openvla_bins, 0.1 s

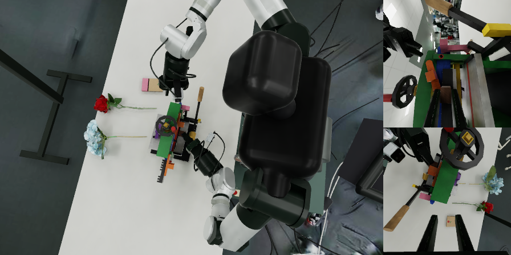R -80 -145 1027, -17 58 80, -97 4 -24, 30. L -30 40 1101, -63 -76 16, -1 21 98, 18. Camera 1250, 0 -22 -97

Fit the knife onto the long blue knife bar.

128 128 128 128 128 128 92 127 128 128 128 128 128 0
